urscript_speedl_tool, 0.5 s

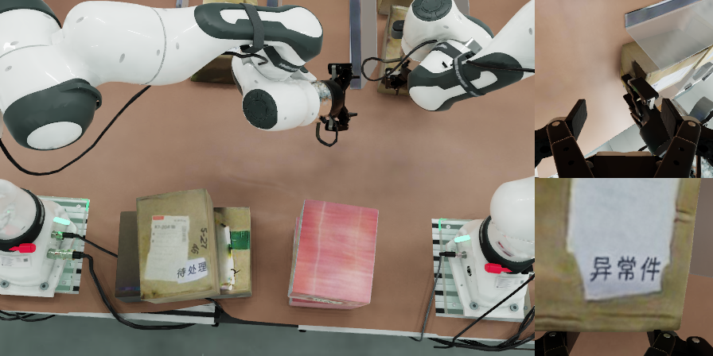R 371 1090 591, 18 98 5, 98 -18 -9, 71. L 205 990 524, 61 68 41, 2 -53 85, 79. Camera 1160, 1 95 31, 100 -1 0

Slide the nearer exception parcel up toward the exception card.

speedl(in_tool([0.024, 0.003, 0.002, 0.00, 0.02, -0.01]), a=5) # right
rq_move(51) # right
speedl(in_tool([0.000, 0.000, 0.001, 0.00, 0.00, 0.00]), a=5) # left
rq_move(30) # left
